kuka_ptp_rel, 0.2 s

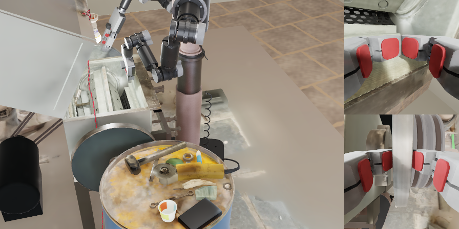R joints -64 85 -144 101 6 -88 -145, 550 -226 78, 46 16 -87, 33 -94 0, 25. L joints -97 -104 147 -99 -9 78 -82, 360 -32 28, 15 -58 -80, 32 -74 59, 0. Torso joints 206. Base. Head 24 60. Camera -94 2080 1378, 7 -79 -61, -100 -9 0

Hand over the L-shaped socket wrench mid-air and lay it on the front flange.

R: PTP_REL {A1 -0.20, A2 0.04, A3 0.02, A4 -0.56, A5 -0.21, A6 0.44, A7 0.70}
R: GRIP(19.1)
SET_base({forward 0.0, left 0.0, turn_left 0.06})
